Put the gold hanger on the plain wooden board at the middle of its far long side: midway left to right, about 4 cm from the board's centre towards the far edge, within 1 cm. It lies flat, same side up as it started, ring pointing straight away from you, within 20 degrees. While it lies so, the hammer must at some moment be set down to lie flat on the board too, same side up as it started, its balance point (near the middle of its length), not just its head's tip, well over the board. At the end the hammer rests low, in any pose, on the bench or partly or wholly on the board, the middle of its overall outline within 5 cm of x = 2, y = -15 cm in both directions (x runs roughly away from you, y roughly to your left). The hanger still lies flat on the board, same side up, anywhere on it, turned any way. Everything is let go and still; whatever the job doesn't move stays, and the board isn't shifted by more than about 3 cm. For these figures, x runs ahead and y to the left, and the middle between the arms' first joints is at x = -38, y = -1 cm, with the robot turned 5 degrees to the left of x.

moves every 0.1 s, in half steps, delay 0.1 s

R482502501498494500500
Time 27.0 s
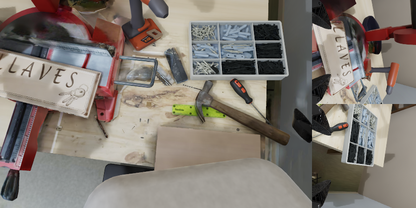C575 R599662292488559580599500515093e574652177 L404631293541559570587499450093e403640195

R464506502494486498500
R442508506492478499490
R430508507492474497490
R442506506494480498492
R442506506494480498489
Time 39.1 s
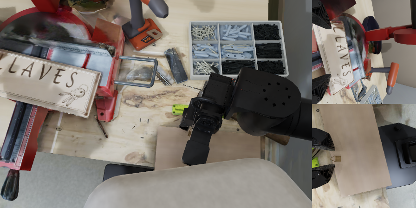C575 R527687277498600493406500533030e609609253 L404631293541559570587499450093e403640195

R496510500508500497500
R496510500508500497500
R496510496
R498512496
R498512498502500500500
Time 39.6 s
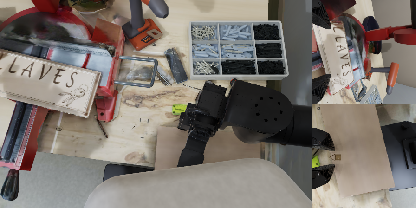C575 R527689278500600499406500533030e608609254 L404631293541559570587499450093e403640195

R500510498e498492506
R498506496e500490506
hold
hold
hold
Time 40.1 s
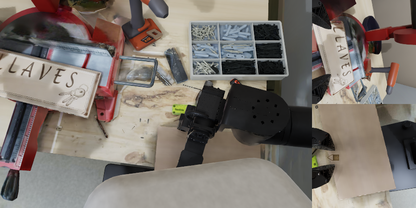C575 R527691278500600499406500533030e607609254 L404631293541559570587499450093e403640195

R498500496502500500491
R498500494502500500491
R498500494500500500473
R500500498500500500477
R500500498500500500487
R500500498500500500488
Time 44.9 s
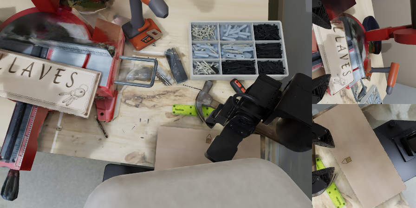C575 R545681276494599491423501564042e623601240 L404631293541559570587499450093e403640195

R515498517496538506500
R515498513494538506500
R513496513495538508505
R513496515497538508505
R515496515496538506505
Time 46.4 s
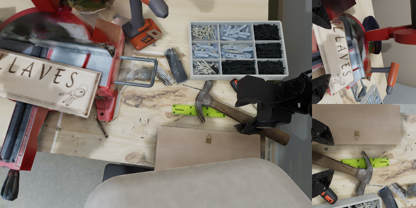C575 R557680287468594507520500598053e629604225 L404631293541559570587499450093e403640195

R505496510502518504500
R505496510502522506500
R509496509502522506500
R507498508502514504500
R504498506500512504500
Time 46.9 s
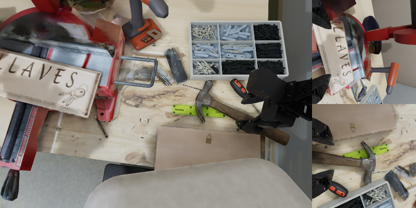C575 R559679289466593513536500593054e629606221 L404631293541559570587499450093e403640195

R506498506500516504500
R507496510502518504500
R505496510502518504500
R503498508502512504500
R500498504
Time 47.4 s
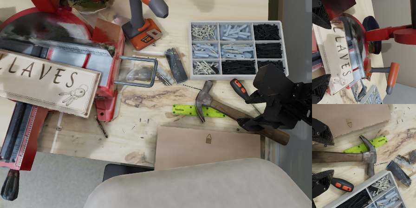C575 R561679291466592519548500588054e629608219 L404631293541559570587499450093e403640195

hold
hold
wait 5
R492516503
R484532505
R482540501
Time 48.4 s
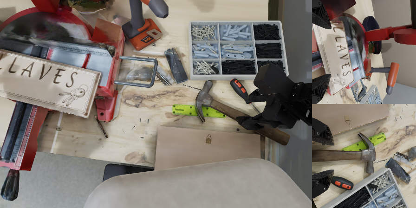C575 R559682292466592520549499587054e628610219 L404631293541559570587499450093e403640195

R488538499
R494524498
R496520496
R498520500
R498524496
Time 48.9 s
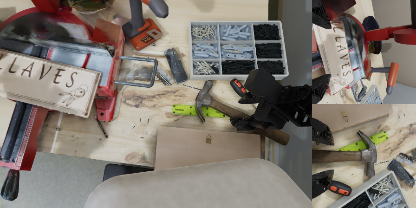C575 R558688292466592520549499587054e627613219 L404631293541559570587499450093e403640195

R498514496
R498512496
R498510500
R498512498
R496512498
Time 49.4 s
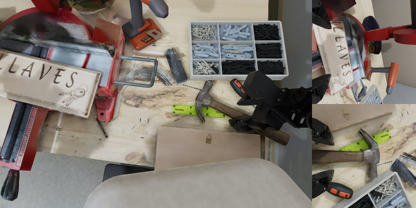C575 R558691292466592520549500587054e626614219 L404631293541559570587499450093e403640195

R498514498
R498512498e500496506
R498508498e500496506
hold
hold
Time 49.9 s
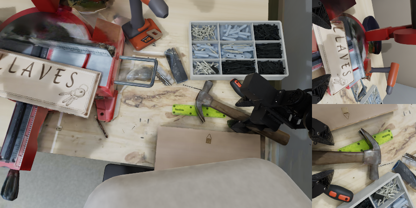C575 R558693292465592519549500587054e626614219 L404631293541559570587499450093e403640195

hold
hold
R500500500500498500460
R500500500500498500460
R500500500500500498460
R500500500500500498471
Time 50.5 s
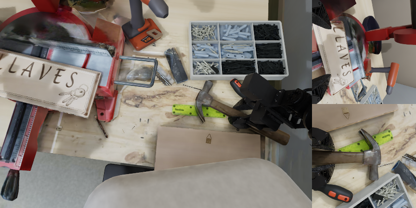C575 R558693292466592519548500588031e626614220 L404631293541559570587499450093e403640195

R500500500500500500471
R500500500500500500471
R500484502
R500470502
R499448508
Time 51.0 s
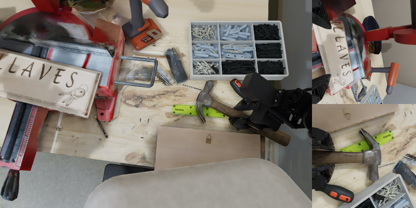C575 R558692291466593517549501587031e626613220 L404631293541559570587499450093e403640195

R497434514
R497454514
R497478510
R498492504
R498494504
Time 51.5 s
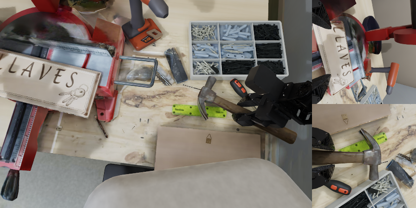C575 R558684292466592518548500588031e627611221 L404631293541559570587499450093e403640195

R498494504
R498494504
R498494504
R498494504
R498494504
R498496502
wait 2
R493498484500494500490
R488498469500488500490
R482502445500482500490
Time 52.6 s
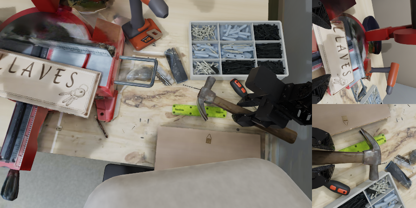C575 R556683289465592518543499590031e628609219 L404631293541559570587499450093e403640195

R481504431500478500490
R482506435498480500490
R484504437498480500490
R479502431498478500490
R479504429498478498490
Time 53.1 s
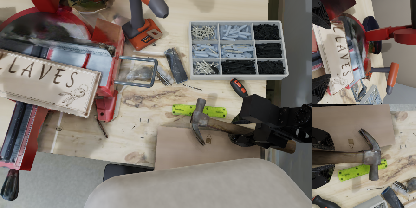C575 R552683275462592511527499596031e631604214 L404631293541559570587499450093e403640195

R480506435498480500490
R484506443498482500490
R489506451498486500490
R489508463498490500490
R492514470498492500490
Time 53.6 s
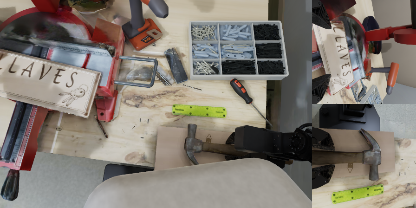C575 R549683263461592506513499599031e633601210 L404631293541559570587499450093e403640195

R495510478
R497514484
R497516492
R497516492
R498510494
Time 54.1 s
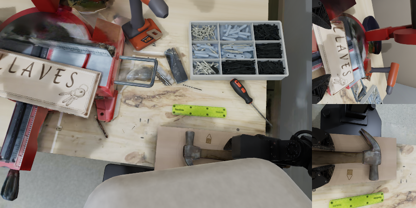C575 R548686260461592505511499599031e633601209 L404631293541559570587499450093e403640195

R498510496
R498512498
R498514496
R498514496
R498512496
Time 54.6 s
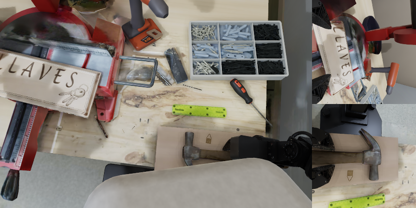C575 R548689260461592505511499599031e633602209 L404631293541559570587499450093e403640195

R500508496498498500519
R498504496498498500519
R500504496498500500516
R502504496498500500507
R502504496
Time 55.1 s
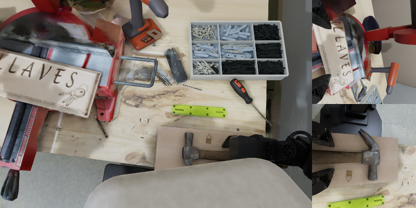C575 R547689260460592504510499600047e632602209 L404631293541559570587499450093e403640195

R504506496
R504506496
R504506496
R504506496
R504506496
R502504496
hold
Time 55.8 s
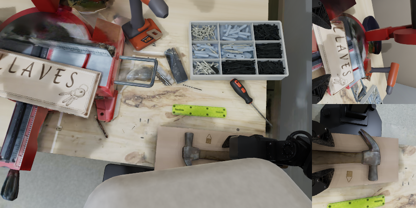C575 R547689260461592504510500600048e632602209 L404631293541559570587499450093e403640195

hold
hold
R500500498500500498460
R500500500500500500460
R496498500500500502462
R496498500500500500471
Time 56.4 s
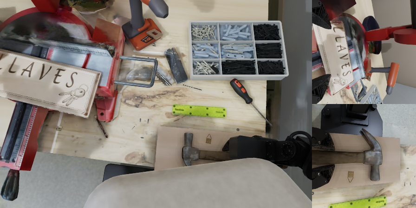C575 R548690260461592504510500599031e632603209 L404631293541559570587499450093e403640195

R498498500500500500471
R498498500500500500470
R498488504
R499478508
R497462518
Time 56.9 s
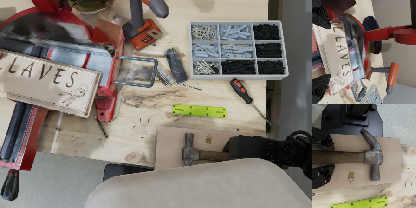C575 R548688260462592503511502599031e632602210 L404631293541559570587499450093e403640195

R496454526
R495468520
R495484512
R494492504
R496494504
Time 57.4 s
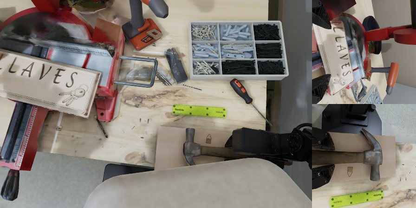C575 R548683262462592504511501599031e633601211 L404631293541559570587499450093e403640195

R496494504
R494494504
R496494504
R496494504
R496494504
R496494504
R496494504
R496494504
R496494504
R496494502
R498496502
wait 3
R503500518
R506500534502504500490
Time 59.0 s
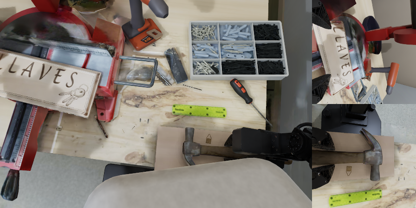C575 R548683263461592503510501599031e632602212 L404631293541559570587499450093e403640195

R510500555502508500490
R511500567500508502490
R510500561502506500490
R510500559502506500490
R510500563500508500490
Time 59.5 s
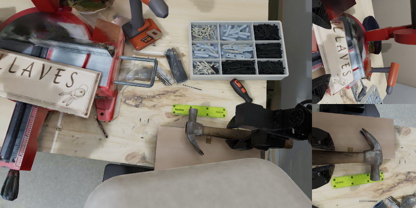C575 R550683277461592506516500599031e630606217 L404631293541559570587499450093e403640195

R512500567500508500490
R511502567500508500490
R510504563500508500490
R509502544
R506508530e489518511
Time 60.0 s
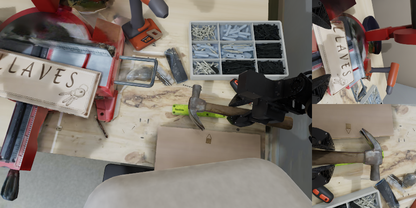C575 R553683292462592509522500597031e627610224 L404631293541559570587499450093e403640195

R504516526500502500490e487520511
R501524520
R501526512
R500526502
R500524498
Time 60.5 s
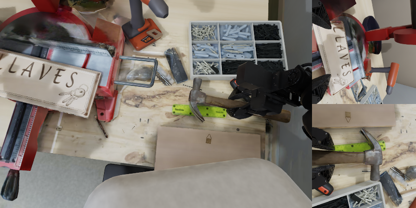C575 R554688297462592509523500597031e625612226 L404631293541559570587499450093e403640195

R500520498
R500514498
R500510498
R500512498
R500514498
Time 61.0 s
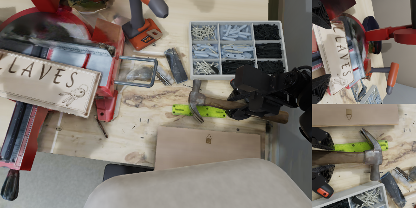C575 R554690297462592509523500597031e624614226 L404631293541559570587499450093e403640195

R498514498
R498514500
R498510498
R500506498500502500520
R500506498500502500520
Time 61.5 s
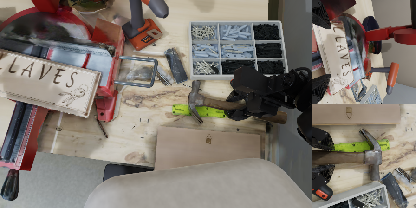C575 R554692297462592510523500597032e624614226 L404631293541559570587499450093e403640195

R500504498500500500518
R502506496498500500508
R502506494
R504506496
R502506496
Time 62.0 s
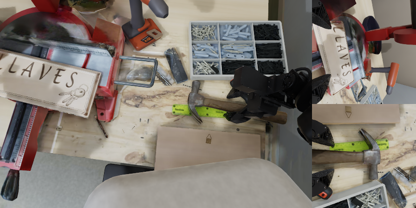C575 R554692297462592510523500597050e624614226 L404631293541559570587499450093e403640195

R502506496
R502506496
R502506496
R502506496
R502504496
R500504496
R500504496
R500504496
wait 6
R504484500
R508468497
R516442503
R520424503
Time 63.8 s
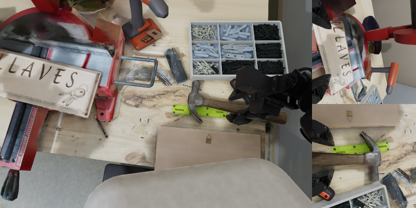C575 R555688295461592508523501597050e626612225 L404631293541559570587499450093e403640195

R522412505
R522406503
R514442505
R505478508
R500496500
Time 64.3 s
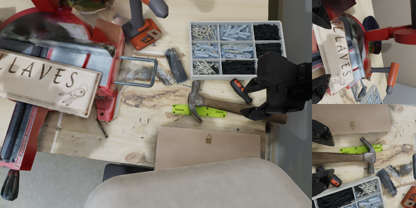C575 R559672295462592509524500597050e629605223 L404631293541559570587499450093e403640195

hold
hold
hold
hold
hold
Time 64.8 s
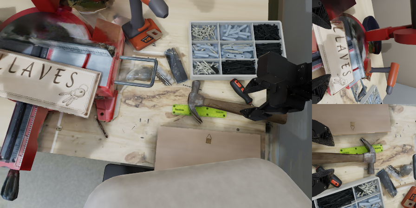C575 R559672295462592509524500597050e629605223 L404631293541559570587499450093e403640195

hold
hold
hold
hold
hold
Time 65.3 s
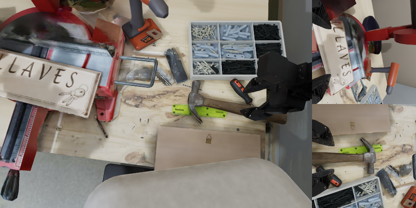C575 R559672295462592509524500597050e629605223 L404631293541559570587499450093e403640195

hold
hold
hold
hold
hold
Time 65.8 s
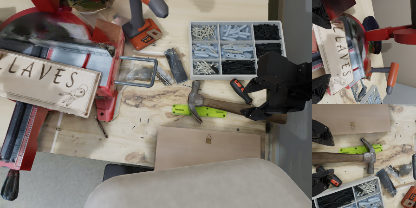C575 R559672295462592509524500597050e629605223 L404631293541559570587499450093e403640195

done
